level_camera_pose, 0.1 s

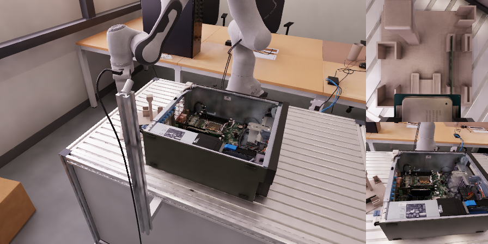R -247 530 940, 0 100 0, 12 0 -99, 38. Camera 702, 0 59 81, 100 0 0
R438633485500600500512500401038

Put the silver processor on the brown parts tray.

R438636485500600500512500401033
